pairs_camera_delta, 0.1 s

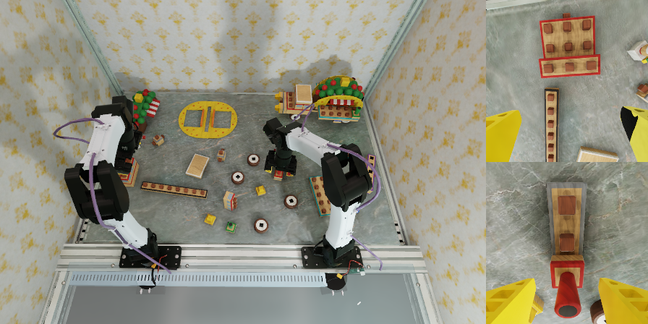R 139 36 1021, 0 51 86, 98 17 -10, 58. L -397 -16 929, -26 47 84, 6 -86 50, 93. Camera 954, 1 -49 -87

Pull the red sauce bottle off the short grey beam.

R: position x=+0 y=+6 z=+10 rotation rx=+0.2 ry=+0.3 rz=+0.4 grip=-1 | L: position x=+0 y=+0 z=+0
